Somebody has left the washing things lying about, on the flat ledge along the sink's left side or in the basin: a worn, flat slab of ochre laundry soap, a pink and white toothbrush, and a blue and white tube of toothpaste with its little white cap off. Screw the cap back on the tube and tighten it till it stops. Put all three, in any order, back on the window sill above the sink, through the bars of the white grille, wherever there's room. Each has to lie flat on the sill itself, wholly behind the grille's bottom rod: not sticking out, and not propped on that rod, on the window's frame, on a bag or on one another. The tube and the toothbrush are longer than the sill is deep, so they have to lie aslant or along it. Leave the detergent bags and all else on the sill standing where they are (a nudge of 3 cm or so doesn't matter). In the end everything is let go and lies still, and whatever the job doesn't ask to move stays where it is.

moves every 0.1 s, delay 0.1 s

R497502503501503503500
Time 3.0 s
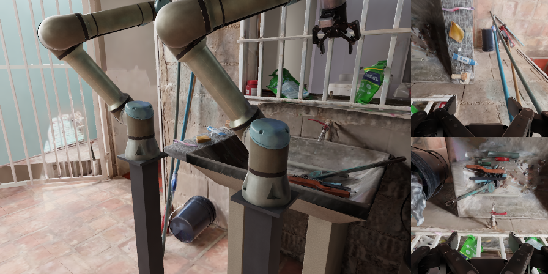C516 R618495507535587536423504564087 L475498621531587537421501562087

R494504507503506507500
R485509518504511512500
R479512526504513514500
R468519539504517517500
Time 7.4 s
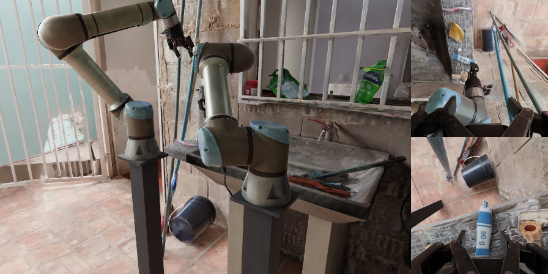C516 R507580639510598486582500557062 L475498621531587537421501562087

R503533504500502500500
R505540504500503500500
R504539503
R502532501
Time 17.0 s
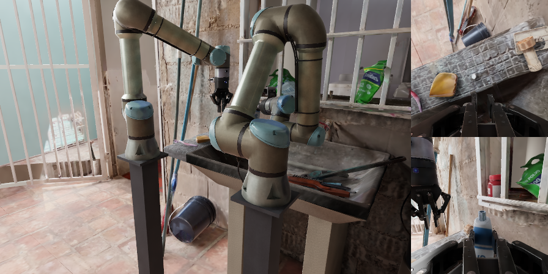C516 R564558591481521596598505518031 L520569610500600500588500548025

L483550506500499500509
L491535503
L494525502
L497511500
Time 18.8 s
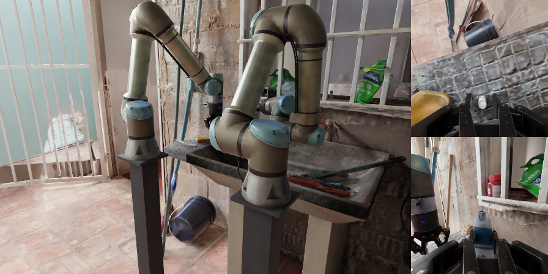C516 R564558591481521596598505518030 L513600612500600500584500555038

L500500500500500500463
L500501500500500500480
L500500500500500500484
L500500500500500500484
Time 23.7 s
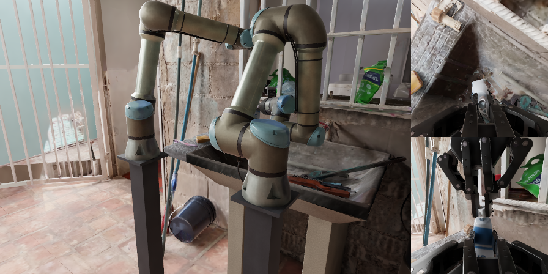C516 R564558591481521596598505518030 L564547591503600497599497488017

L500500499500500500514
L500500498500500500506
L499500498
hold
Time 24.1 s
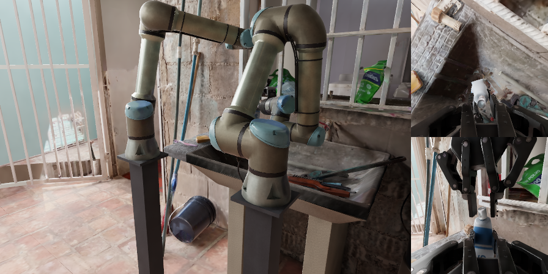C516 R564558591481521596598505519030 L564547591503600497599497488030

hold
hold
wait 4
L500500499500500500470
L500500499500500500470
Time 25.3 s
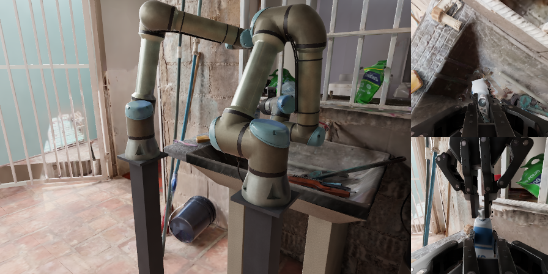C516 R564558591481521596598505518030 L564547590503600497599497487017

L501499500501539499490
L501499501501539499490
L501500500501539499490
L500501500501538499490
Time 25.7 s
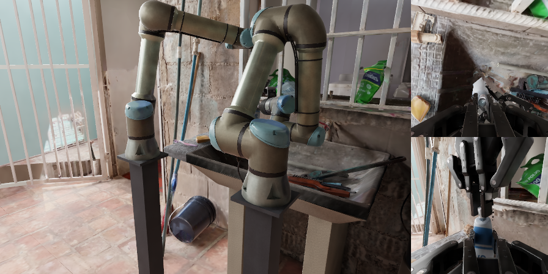C516 R564558591481521596598505518030 L564547590503600497584496445017

L501501500501538499490
L501501500501539499490
L501501500501525499490
L501500500501511500490
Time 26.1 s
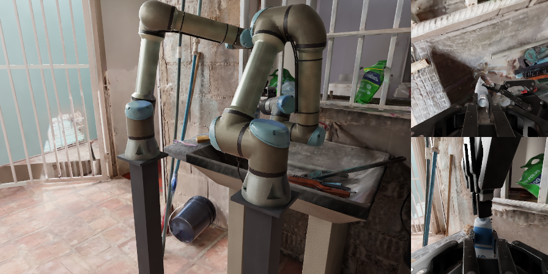C516 R564558591481521596598505518030 L564547590503600497549496413017

L501500500500500500514
L501499500500500500514
L501500500500500500514
L501500500500500500506
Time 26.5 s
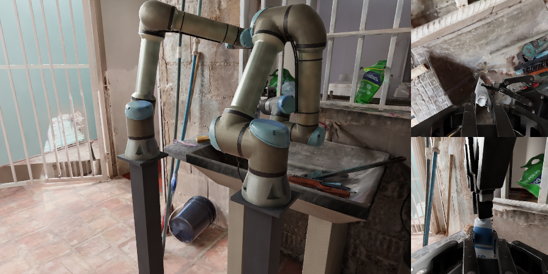C516 R564558591481521596598505519030 L564547590503600497545496411027

L501501500499481500500
L500501500499463501500
L500501500499448501500
L499501500499448502500
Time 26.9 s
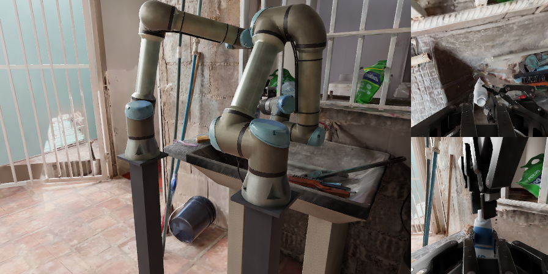C516 R564558591481521596598505519030 L564547590503600497568496427030

L500501500498448501500
L499500500498449501500
L500500500499468501500
L499500500500486501500
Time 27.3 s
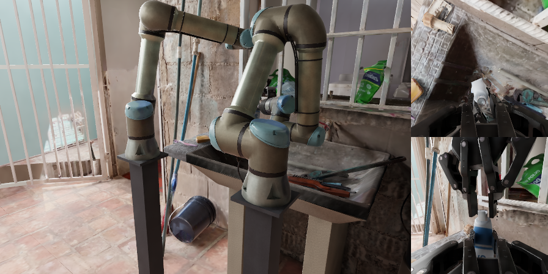C516 R564558591481521596598505518030 L564547590503600497598496482030

hold
hold
hold
L500501500500500500470
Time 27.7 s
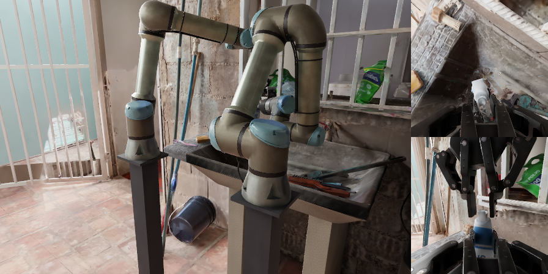C516 R564558591481521596598505518030 L564547590503600497599497488030

L500502500500500500470
L500502500500500500471
L500501500500500500484
L499501500500513500484
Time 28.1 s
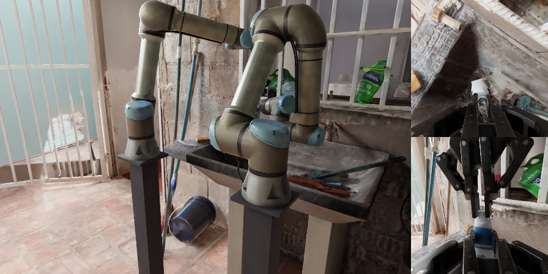C516 R564558591481521596598505518030 L564547590503600497599496488017

L499501500500525499484
L499501500501535499490
L500501500501535499490
L500501500501536500490
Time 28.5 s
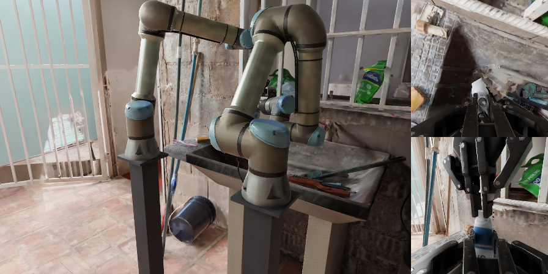C516 R564558591481521596598505518030 L564547590504600497591496459017

L500501500501536500490
L500501500501535499490
L500501500501535499490
L500501500501535499490
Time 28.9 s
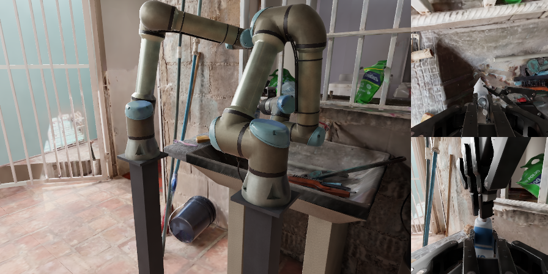C516 R564558591481521596598505518030 L564547590503600497564496423017

L499501500501536500490
L500501499501523500490
R500500500500500500472 L500501499500510500490
R500500500500500500473 L501501498
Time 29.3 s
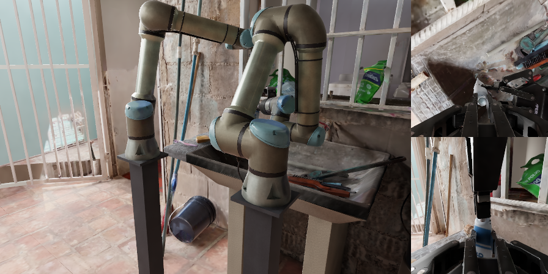C516 R564558591481521596598505518026 L564547591503600497533497406017

R500500500500500500473
R500500500500500500473
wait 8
R500500500500500500522
R500500500500500500522
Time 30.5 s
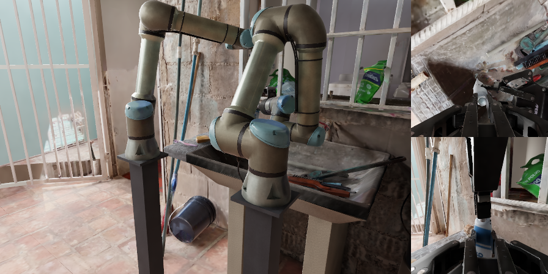C516 R564558591481521596598505519026 L564547591503600497533497406017

R500500502500506499522
R501501504499512498513
R500501504498515498500
R501501504498513498500
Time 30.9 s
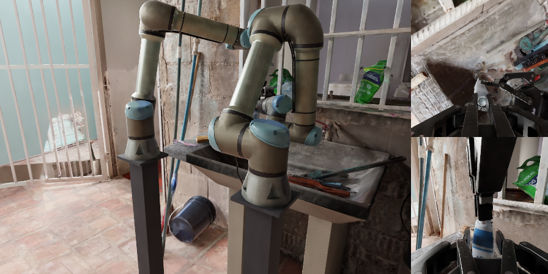C516 R564558592490521597599504510048 L564548590503600497533496406017

R500500502499508499500
R500501501500503500500
R500500500500500500460
R500501500500500500460
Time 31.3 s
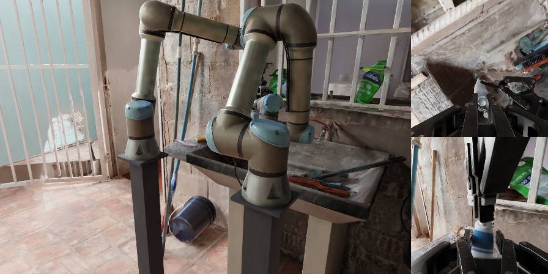C516 R564558593499522597600502501047 L564548590503600497533496406017

R501501500500501500460
R501501500500501500464
R501501500500500500464
R501501500499500500464
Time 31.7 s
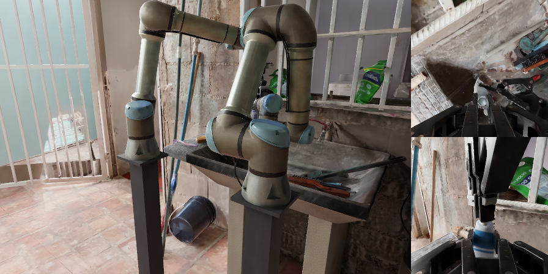C516 R564558593499522598600502501035 L564548590503600497533496406017

hold
hold
hold
hold
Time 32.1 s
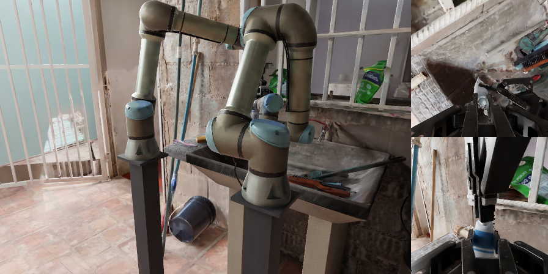C516 R564558593499523597600502501035 L564548590503600497533496406017

L499499500500500500520
L499499500500500500520
L499499500500500500520
L501499500500500499511
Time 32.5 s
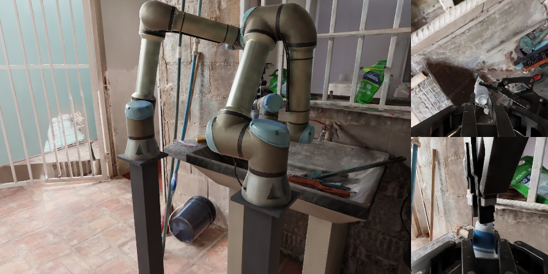C516 R564558593499523597600502500035 L564548590502600497533496406031

L498489501
L495480502
L481464504
L470456506
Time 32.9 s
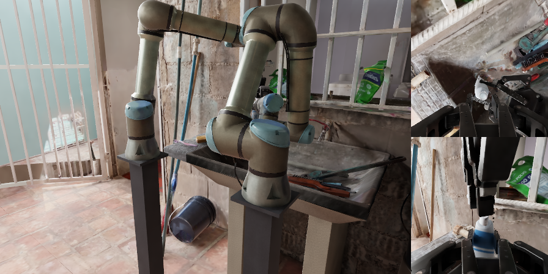C516 R564558593499523597600502501035 L563544590503600497533496406036

R502499495500500495490 L452452509
R504499490500499491490 L443456512
R511495482499499481490 L433462513
R515491479498498475490 L431467514
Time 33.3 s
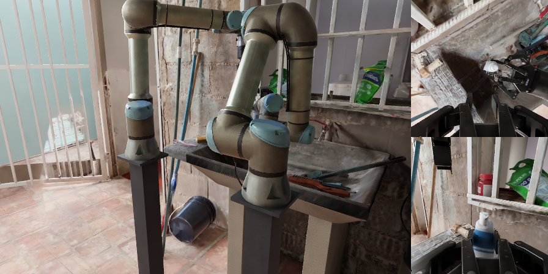C516 R565558591500523597600495501035 L546528594503600497533496406036

R523483476496498465490 L429471514
R528479476495497460490 L429474515
R534473478494496456490 L428477515
R537472481493495455490 L427479516
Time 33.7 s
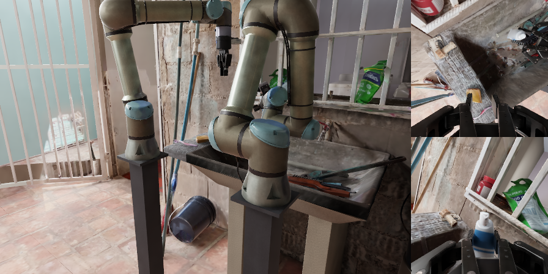C516 R573552582508526596588454506035 L520517599503600497533496406036

R539470487491494455490 L427481517
R539470491490494456490 L427482517
R540472497489494458490 L427483517
R539476500489494459490 L426485517
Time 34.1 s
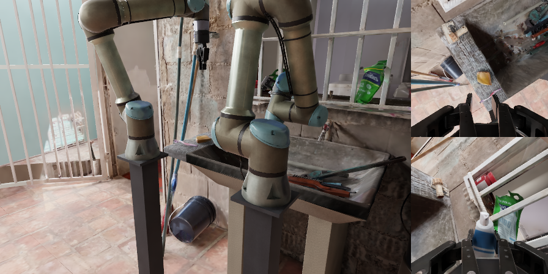C516 R587542578517530594550415519035 L494510605503600497533496406036

R534484504490494466490 L426487518
R529488506491495472490 L426488519
R520494507494497483490 L427489521
R513496505496498488490 L427489522
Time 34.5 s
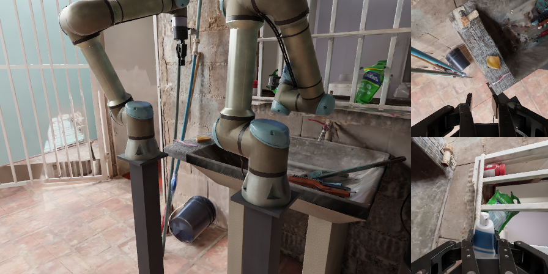C516 R599536579524534591511406532035 L467506612503600497533496406036

R505499503498499495490 L435492521
R502500502499499497490 L443494519
L462497514
L473498511
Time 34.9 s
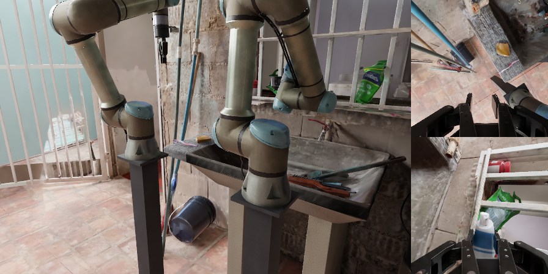C516 R601535580525534591503406535035 L444503619503600497533496406036

L489499505
L495499503
hold
hold
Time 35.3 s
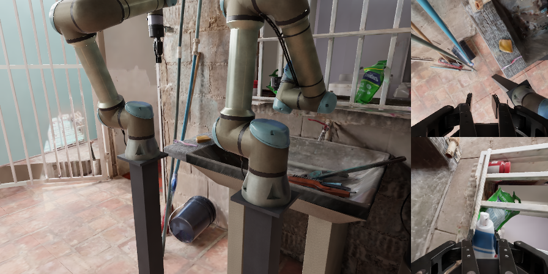C516 R601535580525534591503406534035 L439503621503600497533496406036

R502500504499496500490
R505501507498493500490
R511501513496487500490
R514502515495485500490
R518502515494485500490
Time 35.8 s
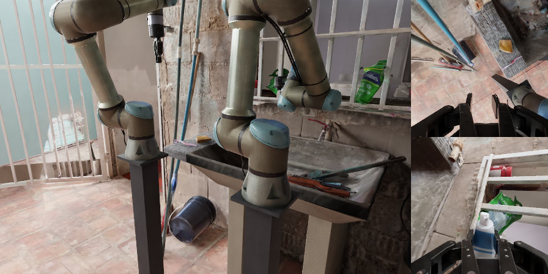C516 R603536583515537592499407538035 L439503621503600497533496406036

R520503512494489499490
R522503509493493499490
R523502507493495498490
R524502505493497498490
